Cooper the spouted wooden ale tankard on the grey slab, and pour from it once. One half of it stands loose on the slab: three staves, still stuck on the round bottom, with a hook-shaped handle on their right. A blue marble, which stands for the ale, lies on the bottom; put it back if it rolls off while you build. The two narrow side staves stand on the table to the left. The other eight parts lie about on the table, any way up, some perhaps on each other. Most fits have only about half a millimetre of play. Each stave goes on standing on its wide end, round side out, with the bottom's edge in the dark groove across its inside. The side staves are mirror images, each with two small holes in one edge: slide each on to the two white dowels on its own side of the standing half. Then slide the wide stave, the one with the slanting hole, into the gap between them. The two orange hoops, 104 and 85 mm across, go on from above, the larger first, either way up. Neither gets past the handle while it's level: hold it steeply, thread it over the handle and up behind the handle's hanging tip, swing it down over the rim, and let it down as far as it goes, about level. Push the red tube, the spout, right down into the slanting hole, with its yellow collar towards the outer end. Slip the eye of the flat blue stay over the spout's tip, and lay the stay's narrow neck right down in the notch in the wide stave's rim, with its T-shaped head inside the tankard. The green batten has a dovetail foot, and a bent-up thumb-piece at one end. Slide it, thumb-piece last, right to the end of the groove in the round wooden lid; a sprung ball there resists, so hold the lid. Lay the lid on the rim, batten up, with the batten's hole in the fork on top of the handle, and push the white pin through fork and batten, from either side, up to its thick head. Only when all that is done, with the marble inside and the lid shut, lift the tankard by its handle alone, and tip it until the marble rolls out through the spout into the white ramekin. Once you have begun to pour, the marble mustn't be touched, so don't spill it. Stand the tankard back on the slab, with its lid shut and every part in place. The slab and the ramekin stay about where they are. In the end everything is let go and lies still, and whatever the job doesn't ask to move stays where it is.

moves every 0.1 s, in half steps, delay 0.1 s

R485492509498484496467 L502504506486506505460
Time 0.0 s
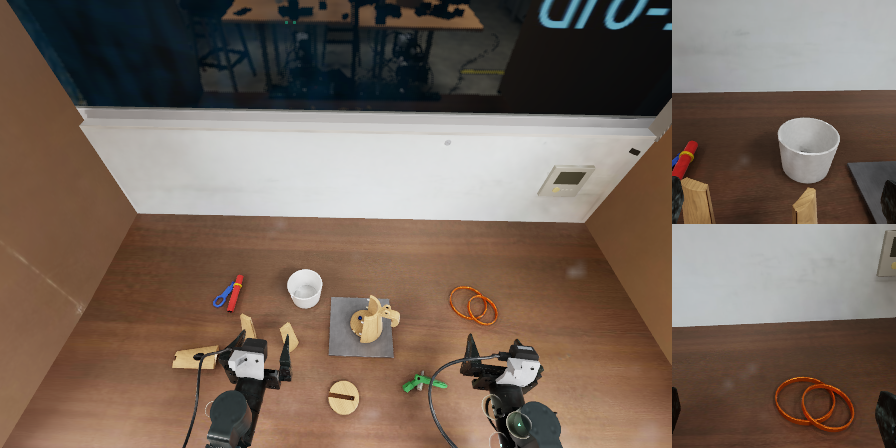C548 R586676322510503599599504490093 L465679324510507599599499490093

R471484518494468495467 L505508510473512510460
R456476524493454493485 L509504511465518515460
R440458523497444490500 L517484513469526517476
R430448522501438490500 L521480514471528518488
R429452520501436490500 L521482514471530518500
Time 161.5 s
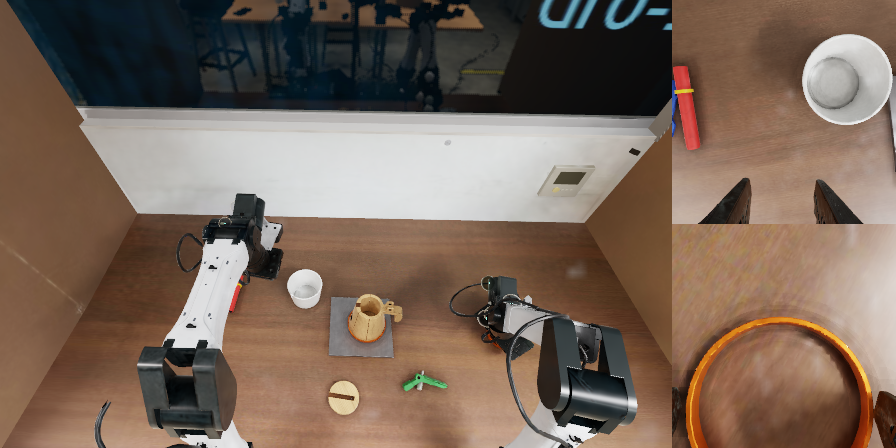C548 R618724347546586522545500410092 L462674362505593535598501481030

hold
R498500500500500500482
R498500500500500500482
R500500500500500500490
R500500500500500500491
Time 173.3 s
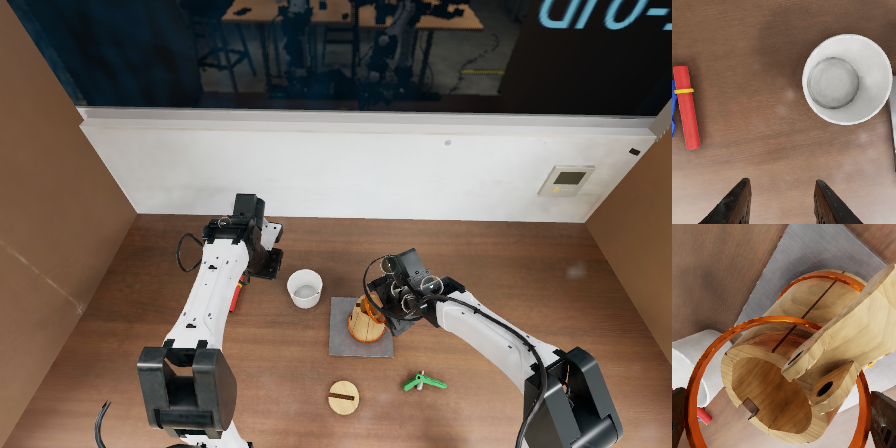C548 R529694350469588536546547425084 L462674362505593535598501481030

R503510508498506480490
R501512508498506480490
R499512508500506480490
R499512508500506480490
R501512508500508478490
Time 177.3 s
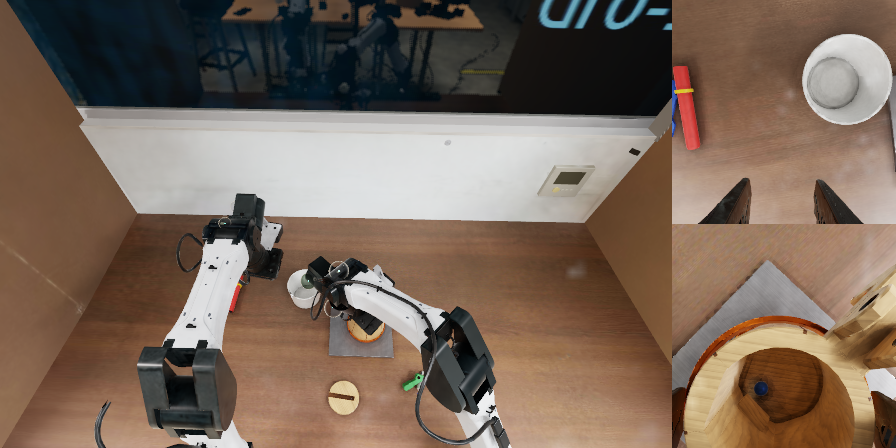C548 R524702352538587532565499424084 L462674362505593535598501481030

R506516499
R506516499
R504514500
R504508500
R502502500
R502500500
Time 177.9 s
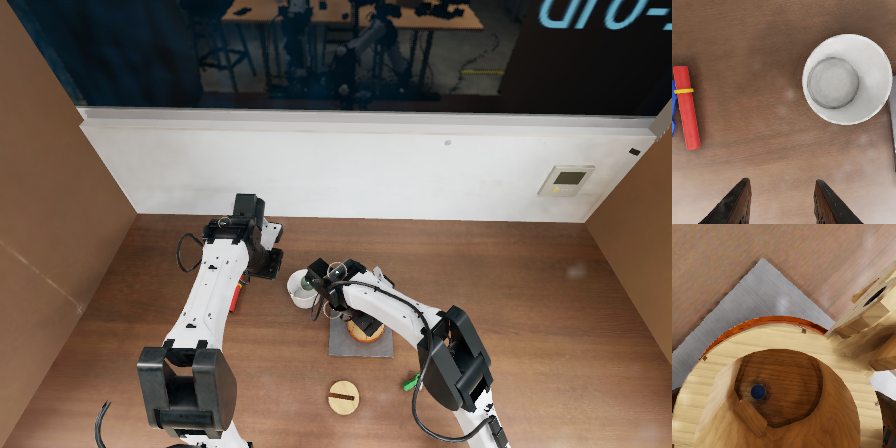C548 R524704352540587531563498423084 L462674362505593535598501481030

R502500500500500498514
R502500500500500498509
R502500500500500498507
hold
hold
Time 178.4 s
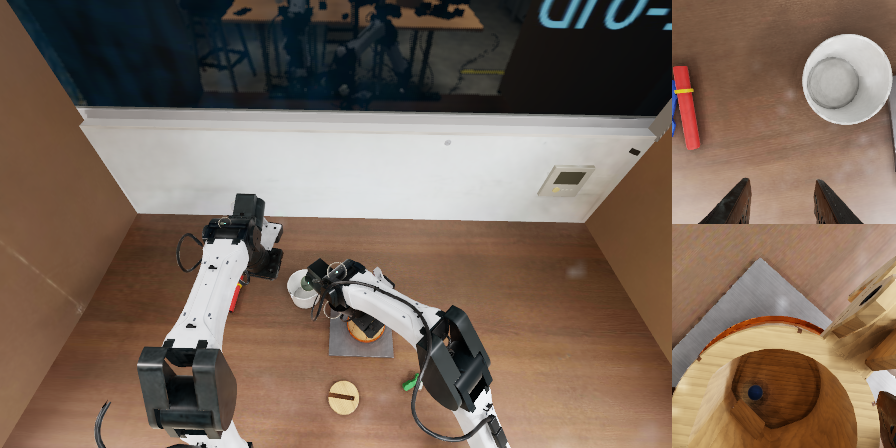C548 R525704352540586530563498422092 L462674362505593535598501481030

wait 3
R498484498
R494468495
R490456495
R485452493
R483454491
R483454493
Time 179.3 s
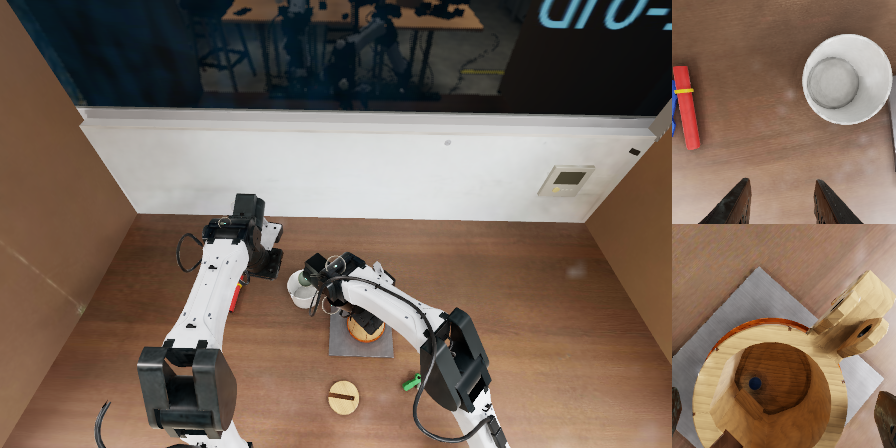C548 R524697350541586529563496422092 L462674362505593535598501481030

R488472495
R492490499
R496500496
R496500498
R496500498
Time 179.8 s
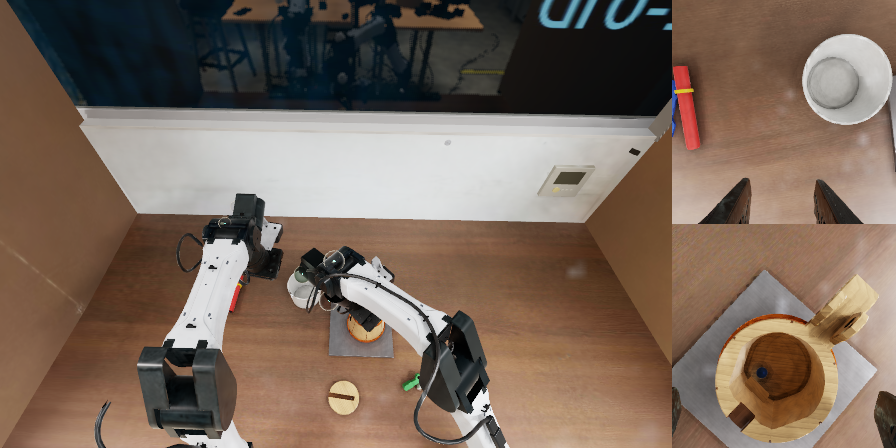C548 R523692350541586530563498422092 L462674362505593535598501481030

R496502498
R498502496
hold
hold
hold
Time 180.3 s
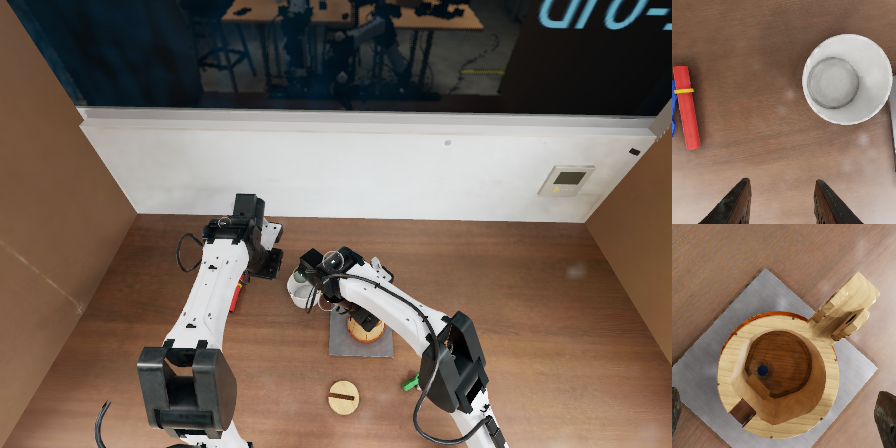C548 R522692350541586530563498422092 L462674362505593535598501481030

hold
R529476508489496511460
R556452517478494520460
R566444527470490531460
R563432535471488543460
R541436533474482550460
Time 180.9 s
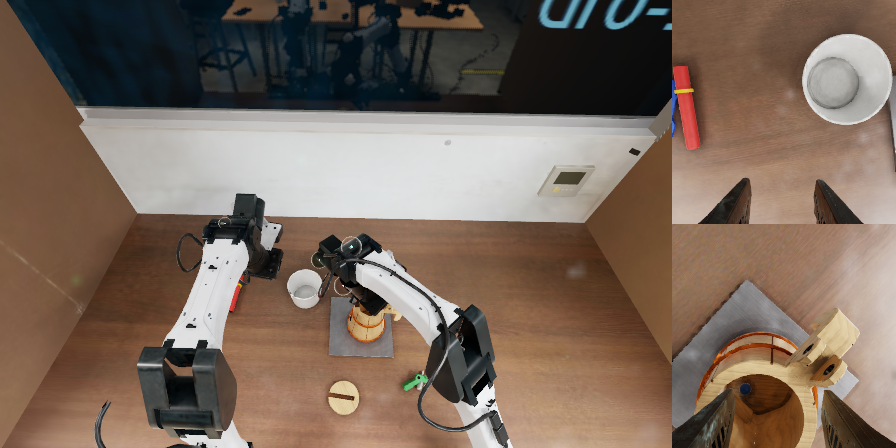C548 R531691353536591519562492422031 L462674362505593535598501481030

R524448528476478554479
R514464527479474556500
R510476527479474556500
R506488528481474556500
R501504532481474556500
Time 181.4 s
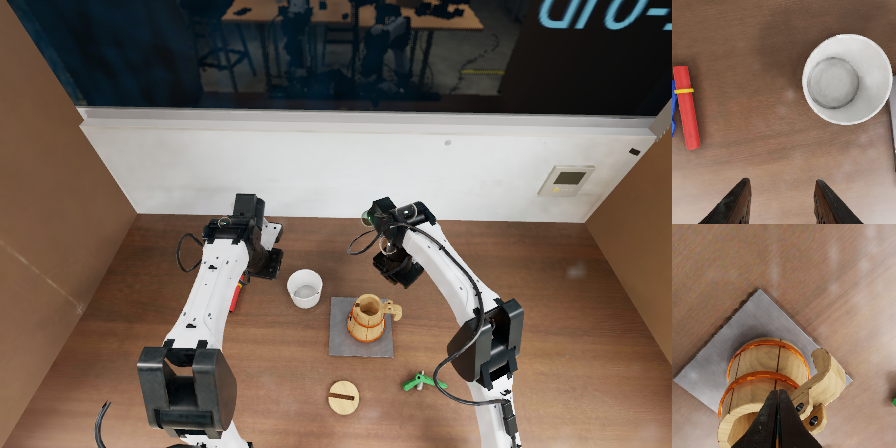C548 R540684362507599508568501426000 L462674362505593535598501481030

R494526529479474556500
R490534527481474558500
R484538521481476560500
R478538520483476560500
R467550509479478558500
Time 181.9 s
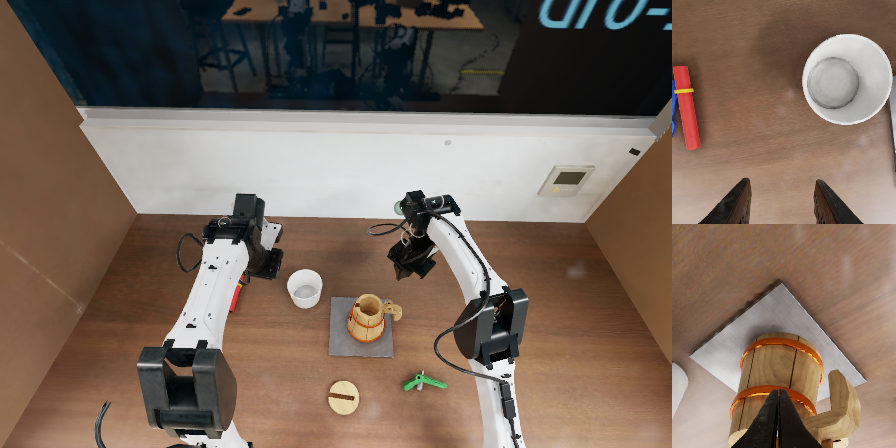C548 R544692368478597494572512432000 L462674362505593535598501481030

R460560499476480554500
R463538495484486544500
R461532491485488535500
R463526487487492531500
R463534487486494529500
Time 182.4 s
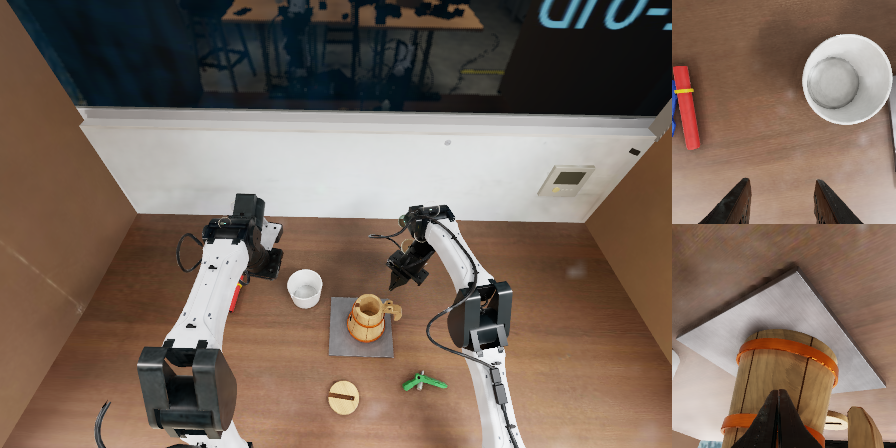C548 R539704367459588477575517436000 L462674362505593535598501481030

R469530489488496525500
R473528488490496521500
R475526488491498517500
R475524488493498515500
R477518488493498515500
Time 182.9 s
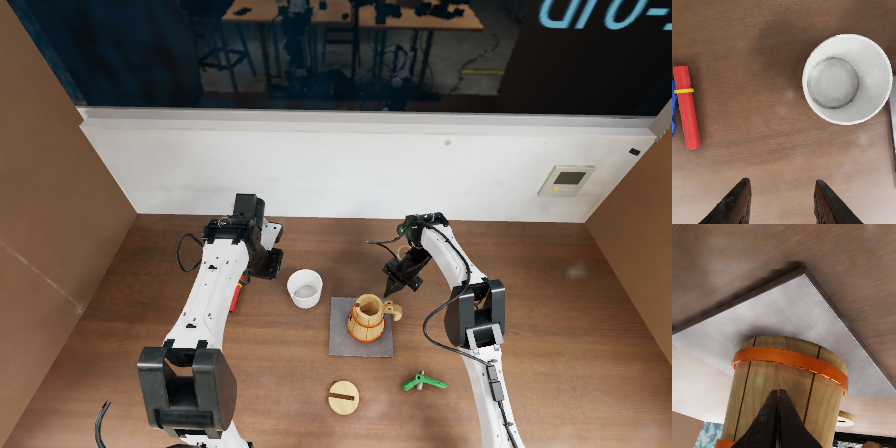C548 R537711366454584471574518435000 L462674362505593535598501481030

R475514488495498512500
R475514490497498512500
R477514488497498512500
R477508488497500512500
R477502490497500512500
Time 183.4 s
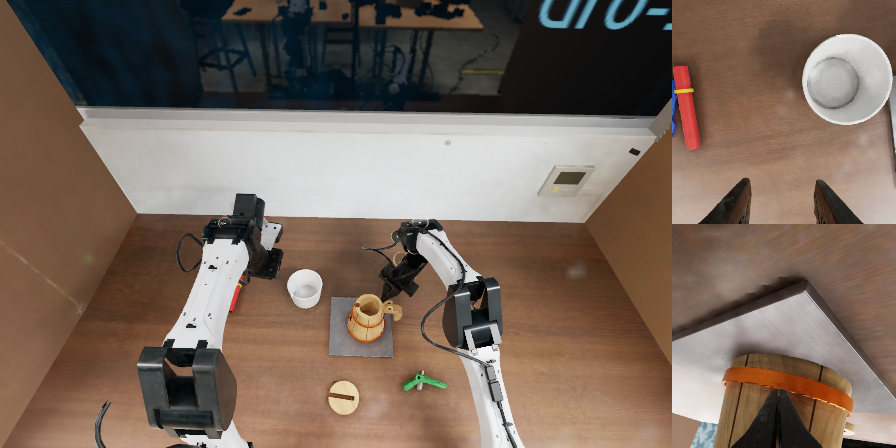C548 R535716364454583469575518436000 L462674362505593535598501481030

R479490494499500512500
R482484498501502512500
R484484497501502510500
R486480497499502510500
R486476499501502512500
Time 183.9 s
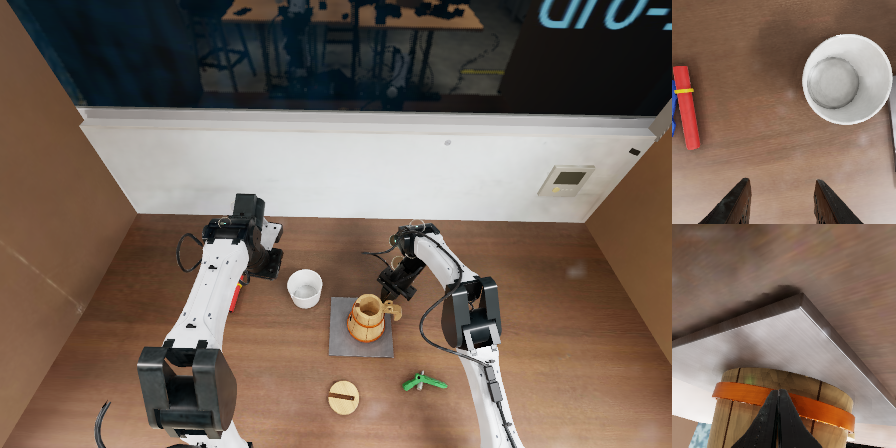C548 R534718363454582468575517436000 L462674362505593535598501481030

R486476501503502512500
R488478501501502510500
R492476501503500508500
R492478505504500506500
R496480504504500504500
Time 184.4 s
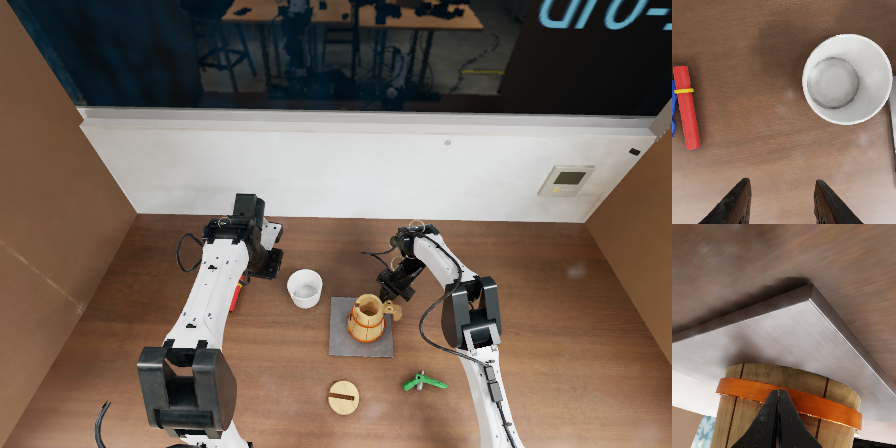C548 R532718363450580467574519435000 L462674362505593535598501481030

R498486504
R500494502
R502500502
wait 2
R500506498
R498510496
R496512494502498498500
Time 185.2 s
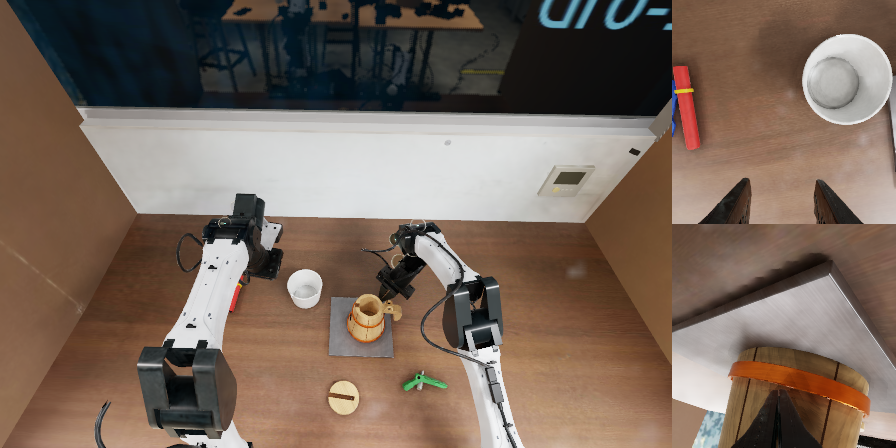C548 R532715363449580469573522435000 L462674362505593535598501481030

R495516490
R497516490
R501518492
R503518494
R505518494
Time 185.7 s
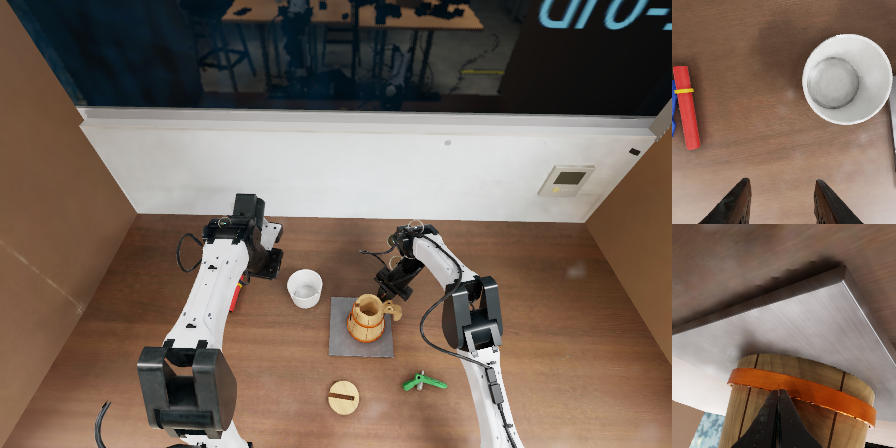C548 R531717363449580469574523436000 L462674362505593535598501481030

R505520494
R505522494
R505522494
R505526494
R505524492496498496500
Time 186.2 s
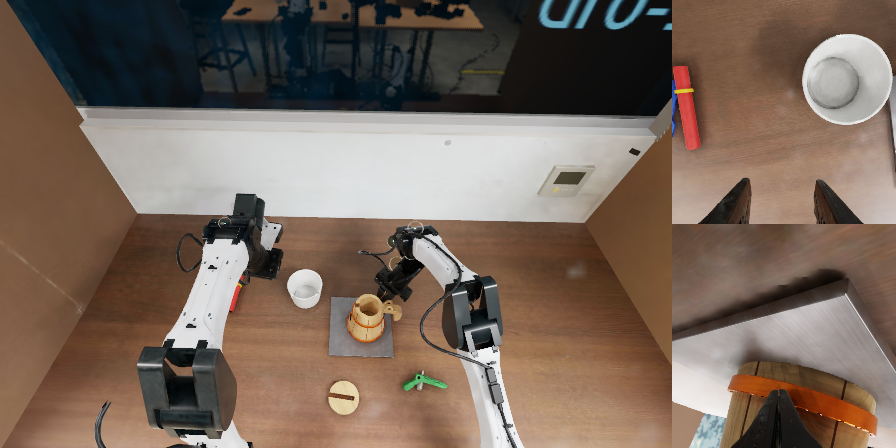C548 R530718363449580470574523437000 L462674362505593535598501481030

R507524491494498497500
R507524491494498497500
R505524494
R508514495
R508504497
R508496503
R509494507
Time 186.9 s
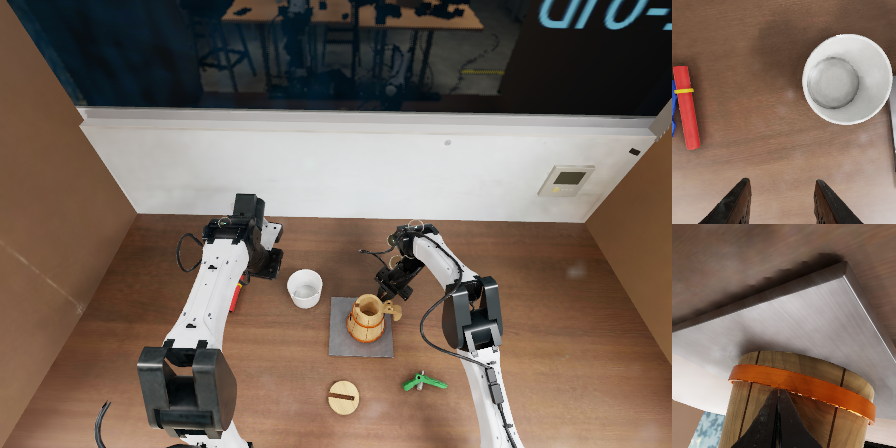C548 R531715363449580469574523437000 L462674362505593535598501481030

R510508505
R508524503
R510534497494500497500
R510534497494500497500
R510534497494500497500
R508534497494500497500
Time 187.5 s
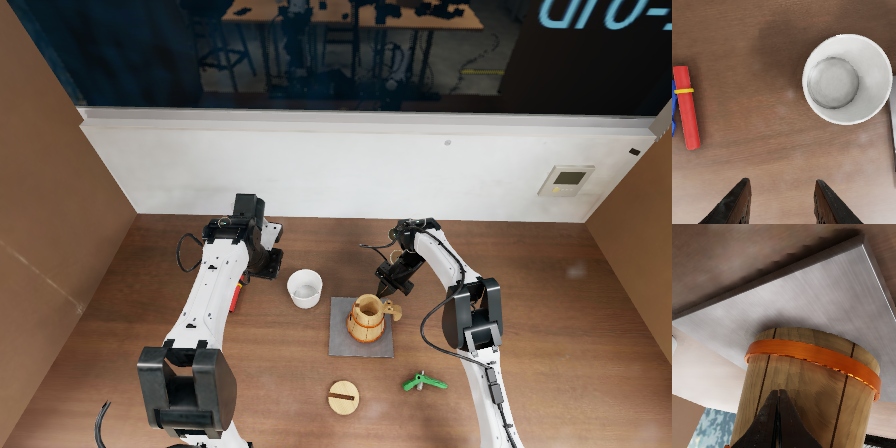C548 R530711364449580470574524438000 L462674362505593535598501481030

R506532496494500497500
R506524498
R506512499
R504504502
R504502500
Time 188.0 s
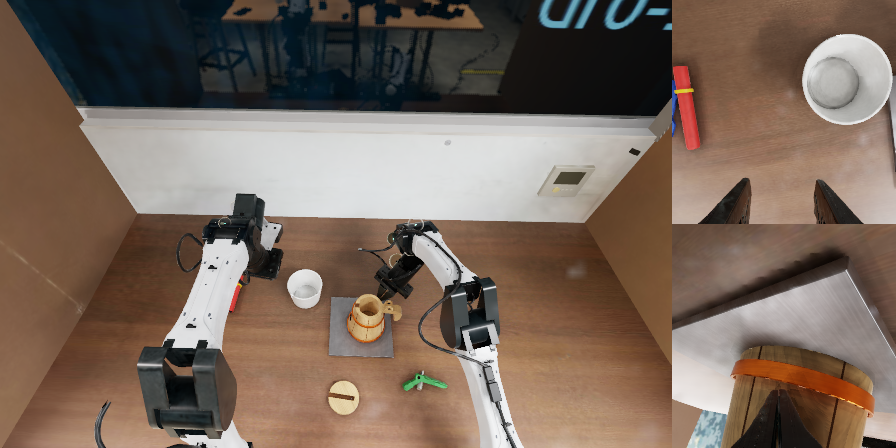C548 R531715363450580468575521437000 L462674362505593535598501481030

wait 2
R502506496
R499510492
R499510492
R497504492
R498502494
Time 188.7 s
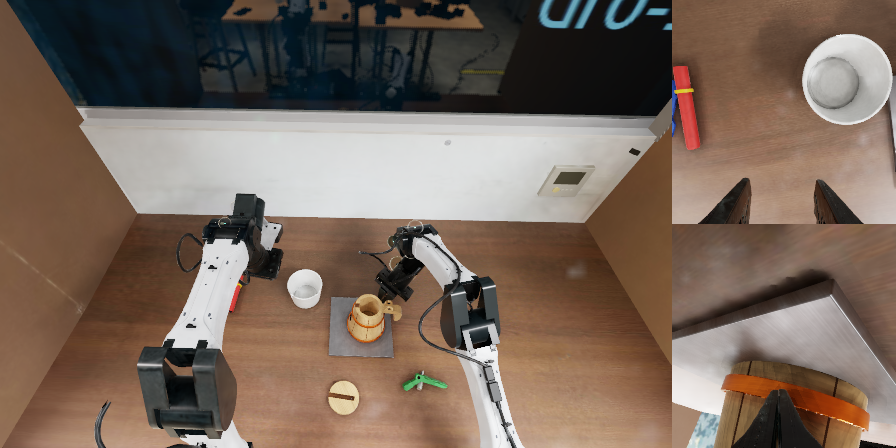C548 R531718363450580467574521437000 L462674362505593535598501481030

R497504492
R499502492
R499504488
R497498490
R495494490
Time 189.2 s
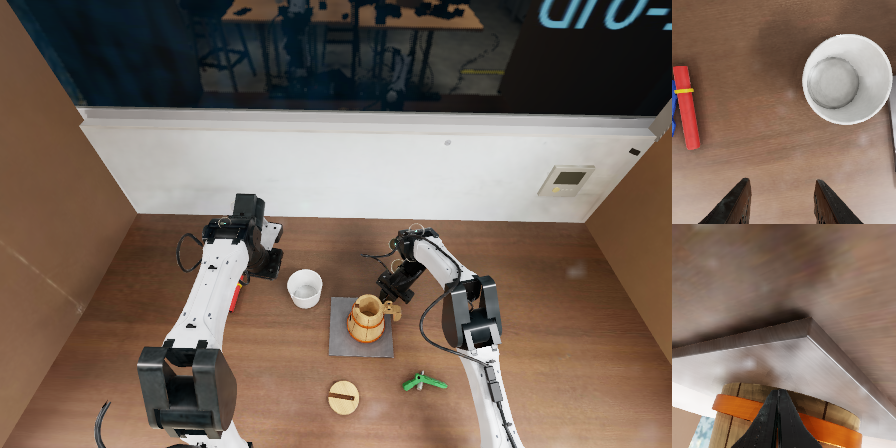C548 R532721363450580468574521436000 L462674362505593535598501481030

R495492490
R497494488
R497494488
R497494488
R497494488
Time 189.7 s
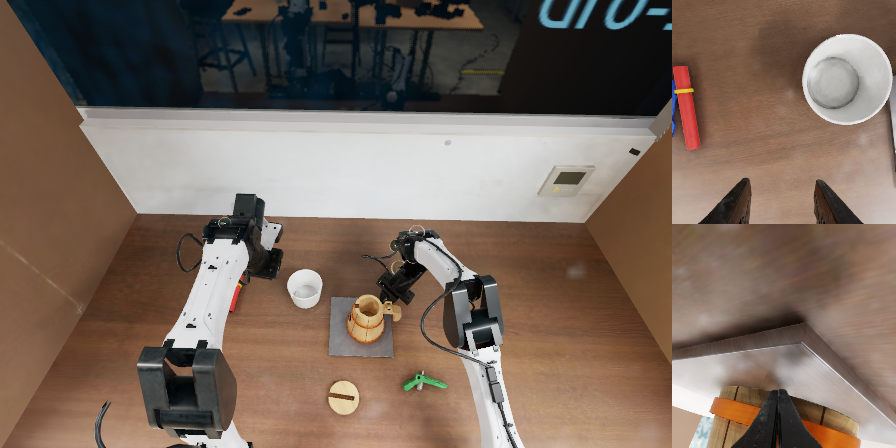C548 R533722363449580469574522436000 L462674362505593535598501481030

R497494488
R497494488
R497494488
R495494492
R496494494
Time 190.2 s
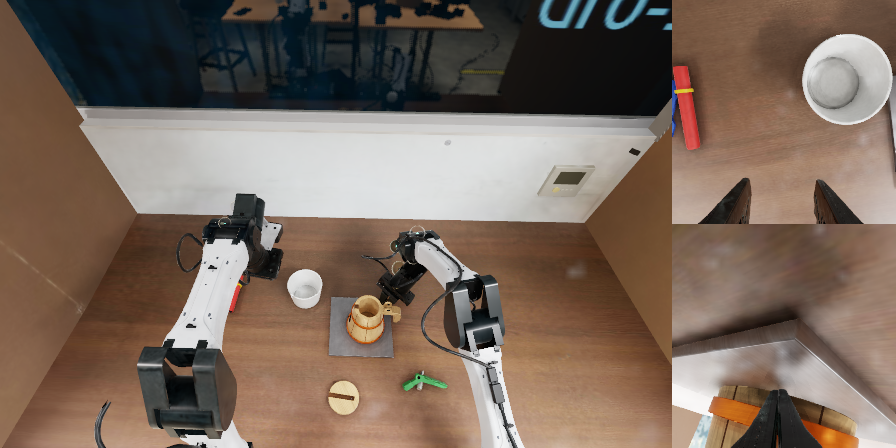C548 R533722362449580468574522436000 L462674362505593535598501481030

R496494496
R496494496
R494494499
R496494498
R496494500
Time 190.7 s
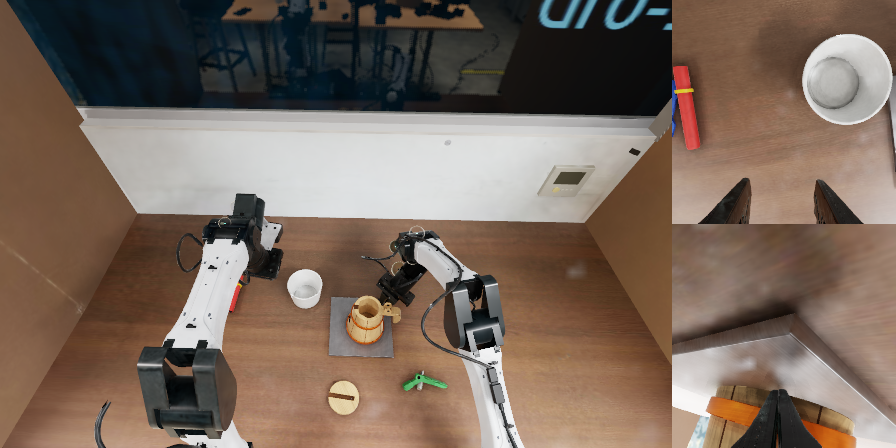C548 R533722361450580468574521436000 L462674362505593535598501481030

R496496500
R498496502
R498496502
R498496502
R498496502
R498496502
R498496502
R498496502
R498496502
R498496502
R498496502
R498496504
R497488506
R495480510502502500500
R493476515510498495500
R491478515515494489500
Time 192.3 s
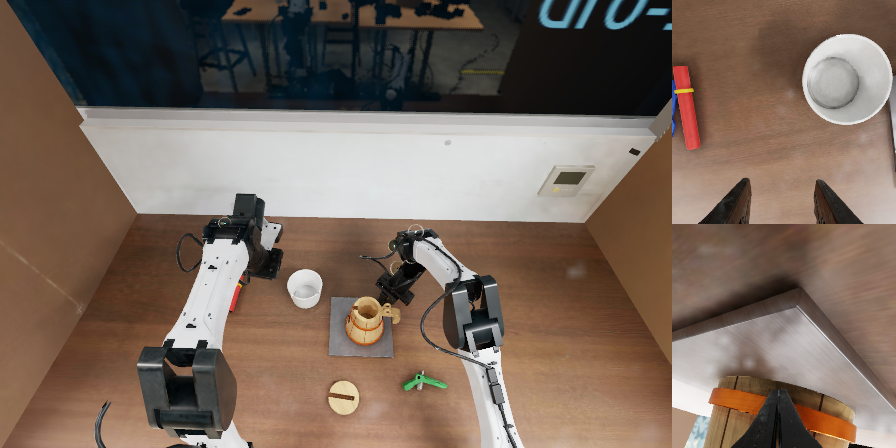C548 R532720361451581467575520437000 L462674362505593535598501481030

R495478510518488480500
R495472510524484476500
R495472510528482472500
R497476512532480469500
R503482516524486476500
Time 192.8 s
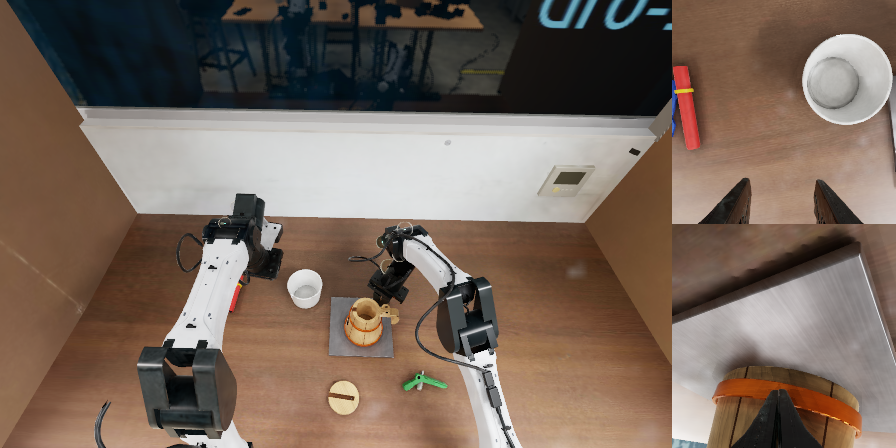C548 R529718360464589471583516447000 L462674362505593535598501481030

R509488517517494485500
R512492521511500493500
R514492519510500495500
R512492519510502497500
R509492517510502497500
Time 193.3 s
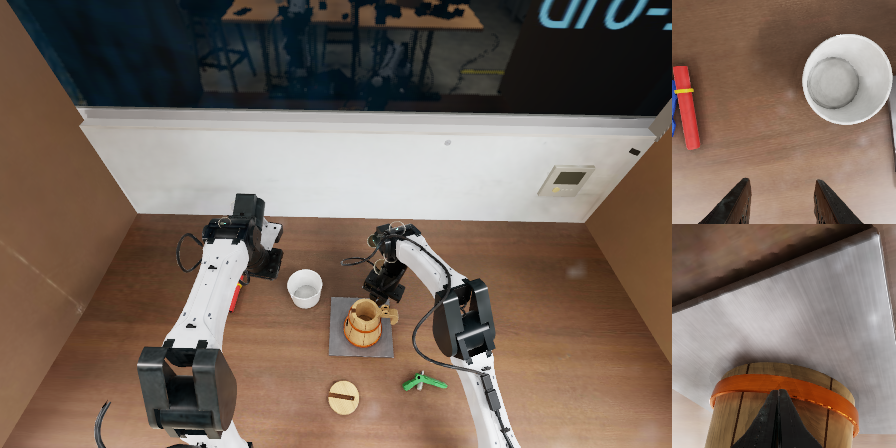C548 R528717360472592474587513452000 L462674362505593535598501481030

R509490515508502497500
R507492509
R504496506
R502500504
hold
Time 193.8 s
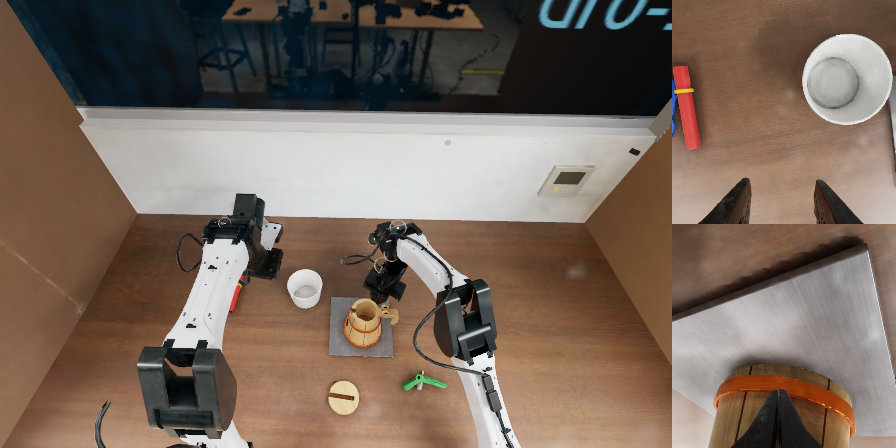C548 R529716361473594477587513452000 L462674362505593535598501481030

hold
hold
R498502496500498500500
R493504493500496500500
R491508489498494500500
R493512485498492500500
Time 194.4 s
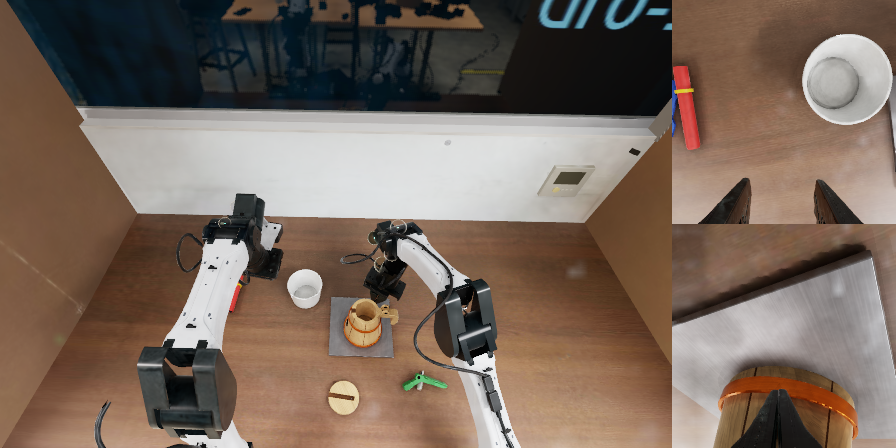C548 R529715362473594478587514452000 L462674362505593535598501481030

R493516485496492500500
R493518483496492500500
R493520485496492500500
R495522484496492500500
R495522484496494500500
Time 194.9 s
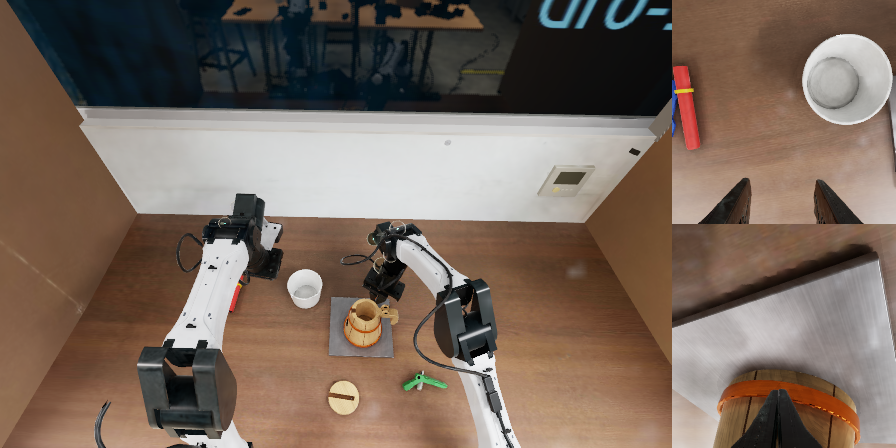C548 R528717362473594479587515453000 L462674362505593535598501481030

R495522484496494498500
R497520482494494499500
R497520484496494500500
R497522484496494500500
R497524482494494499500
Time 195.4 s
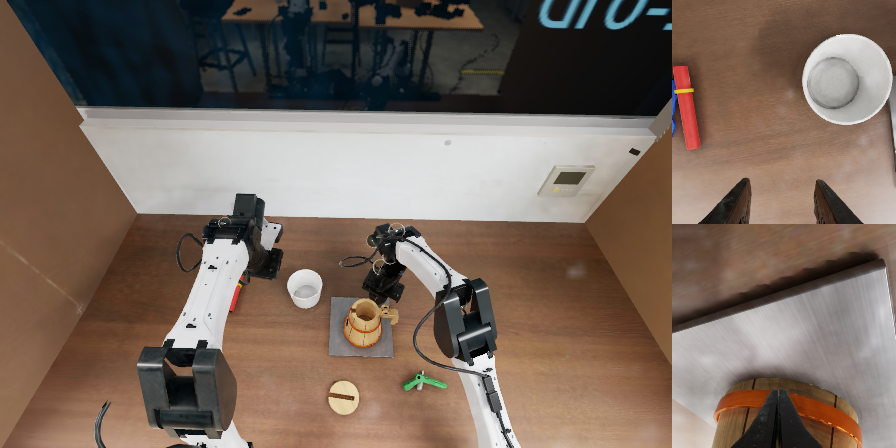C548 R528719362473594479587515453000 L462674362505593535598501481030

R497516484496494500500
R497514486496494500500
R497514486496494498500
R497512486496494500500
R497512486496494500500
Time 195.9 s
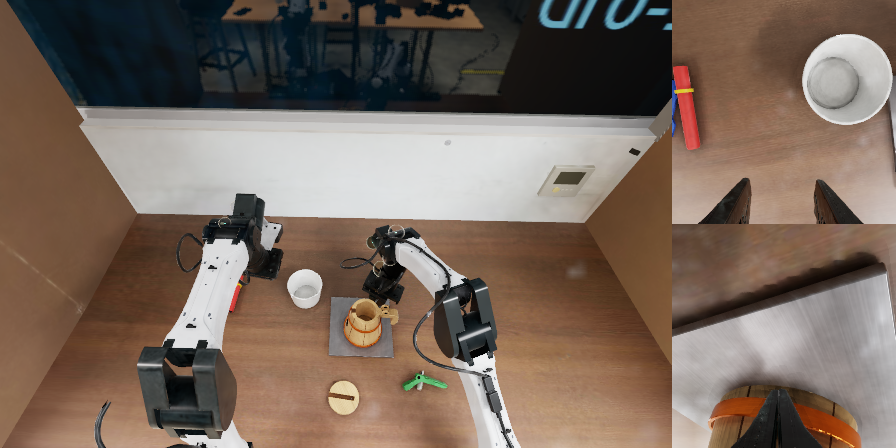C548 R528720362473594479587515453000 L462674362505593535598501481030

R497512486496496500500
R497508490
R497506492
R498504494
R496502496
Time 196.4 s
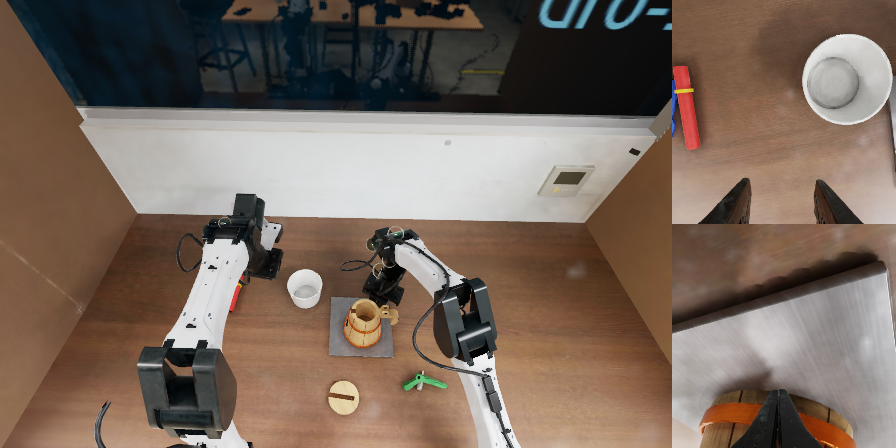C548 R528721361474594478588514455000 L462674362505593535598501481030

R496502496
R496502496
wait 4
R505492510
R510486519
R510476527502496504500
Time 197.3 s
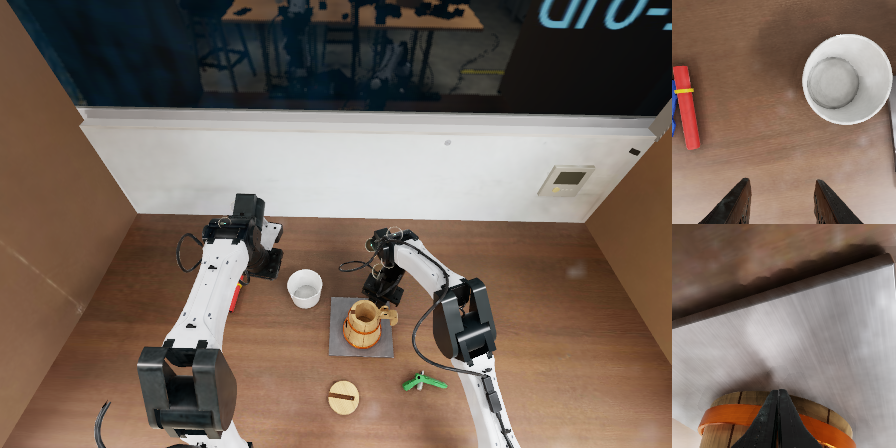C548 R528720360474594477589513455000 L462674362505593535598501481030

R513482533505492510500
R516492521505484518500
R523496512508478525500
R525492506511474531500
R522476500513470535500
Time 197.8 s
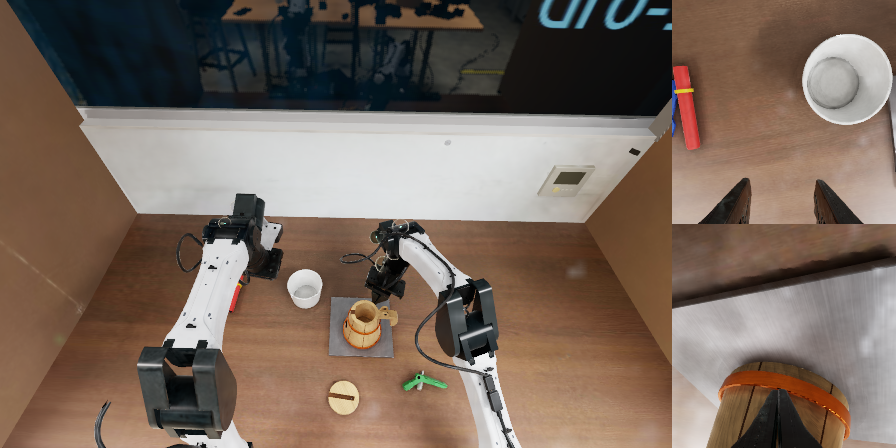C548 R529715361468592477591522464000 L462674362505593535598501481030

R514456505519468541500
R511448509524466544500
R513456507524466544500
R514466505522466542500
R512474503522466542500
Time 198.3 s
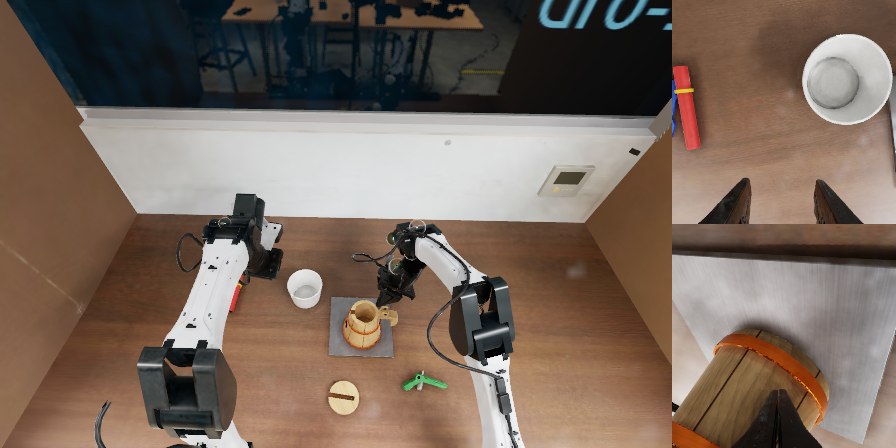C548 R531711360452584475588545484000 L462674362505593535598501481030

R512478503522466544500
R512486501522466544500
R514492501520466545500
R516504499520468543500
R514518501518468543500
